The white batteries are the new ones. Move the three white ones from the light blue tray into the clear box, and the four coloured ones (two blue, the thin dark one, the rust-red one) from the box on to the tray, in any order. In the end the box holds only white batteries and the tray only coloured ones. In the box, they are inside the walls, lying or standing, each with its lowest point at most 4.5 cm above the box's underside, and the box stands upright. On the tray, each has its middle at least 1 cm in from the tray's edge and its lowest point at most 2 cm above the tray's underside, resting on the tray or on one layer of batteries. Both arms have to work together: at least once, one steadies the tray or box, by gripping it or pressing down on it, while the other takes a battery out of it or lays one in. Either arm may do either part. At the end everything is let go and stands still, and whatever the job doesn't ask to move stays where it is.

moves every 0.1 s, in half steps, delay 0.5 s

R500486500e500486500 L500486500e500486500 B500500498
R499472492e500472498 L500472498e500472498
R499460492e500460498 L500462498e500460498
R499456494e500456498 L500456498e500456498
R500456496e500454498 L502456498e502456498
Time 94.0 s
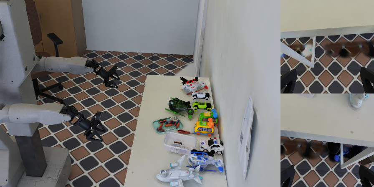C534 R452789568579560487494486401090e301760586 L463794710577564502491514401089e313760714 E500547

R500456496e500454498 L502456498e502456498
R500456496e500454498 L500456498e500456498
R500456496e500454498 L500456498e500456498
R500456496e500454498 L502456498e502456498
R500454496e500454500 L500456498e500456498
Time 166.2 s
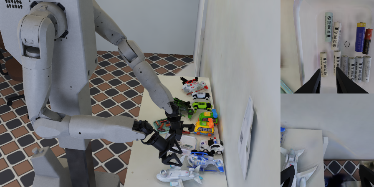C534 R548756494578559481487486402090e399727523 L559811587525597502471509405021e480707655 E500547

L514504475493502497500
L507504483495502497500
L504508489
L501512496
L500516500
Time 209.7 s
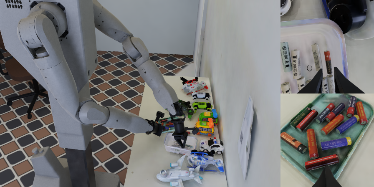C534 R534821619545565561581499441000e434722540 L563813571522591466460476412017e487701653 E500547

R486516488 L497500496
R486516488 L497500496
R486516486 L497500496
R486516486 L497500496
R486516488 L497500496
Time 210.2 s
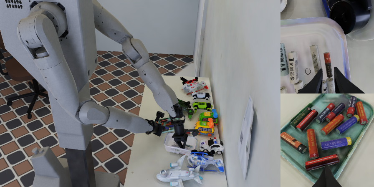C534 R534821619545565561581499441000e434722540 L563816571522591466460476412017e487702650 E500547

R486516488 L497500496
R486516488
R486516488
R486516488
R486516488
R486516488 L502504500
R486516488 L504510497
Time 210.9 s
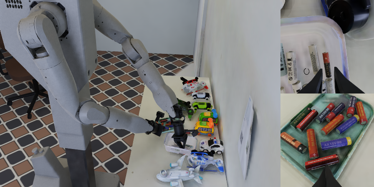C534 R534821619545565561581499441000e434722540 L562816570522591465459476412017e487702650 E500547

R486514488 L506512497
R486514488 L503510493
R486514488 L505508493
R488514488 L507510495
R488516488 L508510497498500498500
R488514488 L505506495
R488514488 L500506500
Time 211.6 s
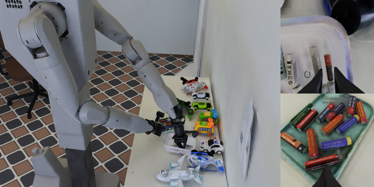C534 R534821619545565561581499441000e434722540 L563818570522591465460476412017e487702647 E500547

R488514488 L498506500
R486514488 L500500500
R488514490 L500500500
R488514490
R488514488
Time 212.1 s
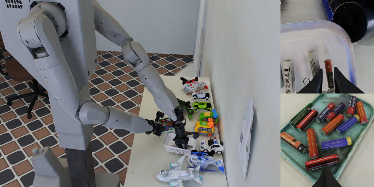C534 R534821619545565561581499441000e434722540 L565820569522590463459474412016e487703643 E500547

R488514490
R486514488
R488514488 L498492500
R488514488 L498486498
R486516488 L495488497
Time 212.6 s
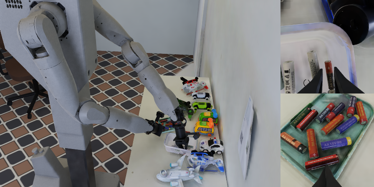C534 R534821619545565561581499441000e434722540 L565820569523590463459474412016e487703642 E500547

R488514490 L496492499
R488514488 L498494498
R488516488 L498496498
R488514488
R488514490
R486514490
R488514490
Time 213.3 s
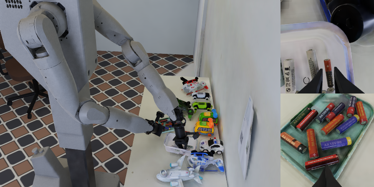C534 R534821619545565561581499441000e434722540 L564819569523591464459476412016e487703643 E500547

R488514490
R488514490
R488514490
R488514490 L502502500
R488514488 L502508498
R488514490 L502510498
R488514490 L499506496
R488514490 L499504496
R488512490 L500504498
R488512490 L498506498
R488514490 L500504498
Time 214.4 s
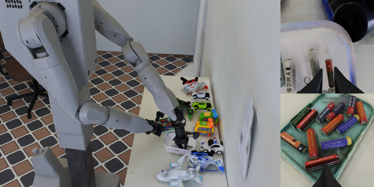C534 R534821619545565561581499441000e434722540 L565820569522591464459475412016e487703643 E500547

R488514490 L498504498
R488512490 L500504498
R488512490 L500504498
R488514490 L500504502504498499500
R488514490 L499502504510496496500
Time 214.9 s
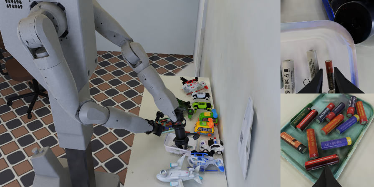C534 R534821619545565561581499441000e434722540 L565821568522591464460475412016e486703641 E500547

R488514490 L499504506513496496500
R488512490 L499504508513496496500
R488514490 L498506511517494493500
R488514490 L496510515523492492500
R488514490 L493510509515494495500
